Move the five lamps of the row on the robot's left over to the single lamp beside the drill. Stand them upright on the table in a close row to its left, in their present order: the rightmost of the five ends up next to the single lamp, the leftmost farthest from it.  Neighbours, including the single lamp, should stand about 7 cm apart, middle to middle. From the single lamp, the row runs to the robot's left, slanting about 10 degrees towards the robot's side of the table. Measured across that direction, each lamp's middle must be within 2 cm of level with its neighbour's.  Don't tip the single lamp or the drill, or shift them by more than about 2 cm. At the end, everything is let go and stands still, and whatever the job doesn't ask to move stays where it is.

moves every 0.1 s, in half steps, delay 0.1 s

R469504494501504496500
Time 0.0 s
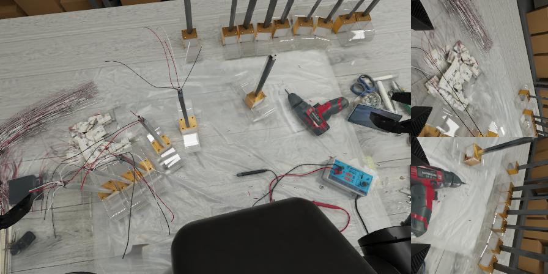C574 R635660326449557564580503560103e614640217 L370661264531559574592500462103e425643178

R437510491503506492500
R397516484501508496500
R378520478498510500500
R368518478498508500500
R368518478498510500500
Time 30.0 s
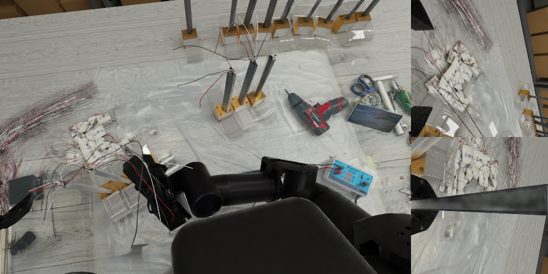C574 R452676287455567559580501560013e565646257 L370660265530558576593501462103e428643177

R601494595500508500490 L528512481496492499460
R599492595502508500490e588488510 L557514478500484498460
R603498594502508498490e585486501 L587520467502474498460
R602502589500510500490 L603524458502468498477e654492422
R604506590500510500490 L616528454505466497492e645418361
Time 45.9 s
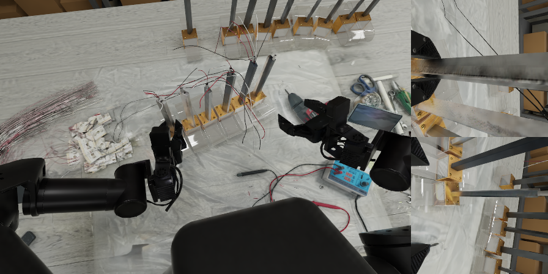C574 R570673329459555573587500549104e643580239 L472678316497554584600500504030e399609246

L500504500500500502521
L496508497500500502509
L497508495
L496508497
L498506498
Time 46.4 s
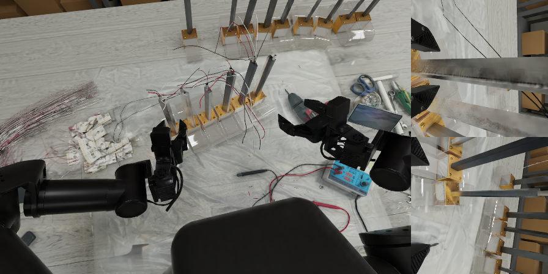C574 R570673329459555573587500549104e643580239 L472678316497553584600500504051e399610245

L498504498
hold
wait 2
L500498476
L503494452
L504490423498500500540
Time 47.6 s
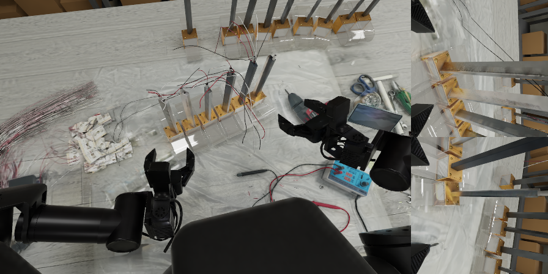C574 R570673329459555573587500549104e643580239 L473673290497554584600500503102e395613235

L499498473
L500500490
hold
hold
hold
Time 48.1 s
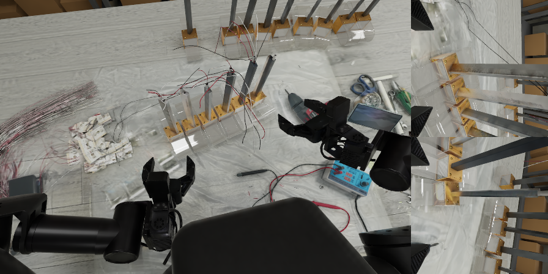C574 R570673329459555573587500549104e643580239 L473673287497554584600500504103e394614231

hold
hold
hold
hold
hold
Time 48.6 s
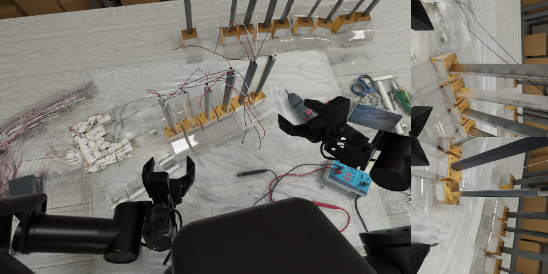C574 R570673329459555573587500549104e643580239 L473673287497554584600500504103e394614231

hold
hold
hold
hold
hold
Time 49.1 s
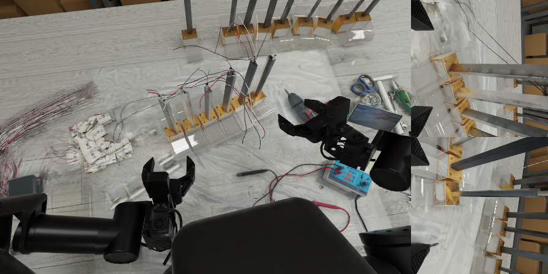C574 R570673329459555573587500549104e643580239 L473673287497554584600500504103e394614231

done
